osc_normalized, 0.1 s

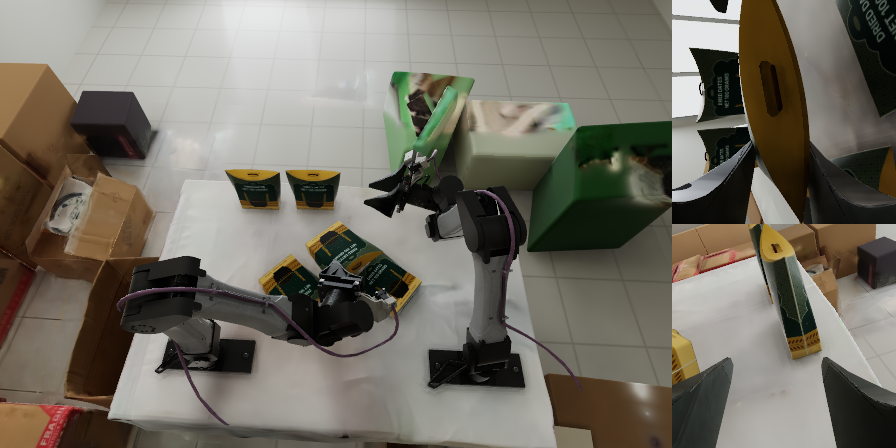R 408 -62 111, 22 97 11, 95 -19 -24, 66. L 178 15 116, 87 -30 -40, -45 -15 -88, 36. Camera -197 -6 959, 51 3 -86, 5 -100 -1

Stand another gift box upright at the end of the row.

[0.000, 0.000, 0.000, 0.000, 0.000, 0.000, -0.51, 0.002, 0.005, 0.004, 0.002, -0.010, 0.006, 0.27]
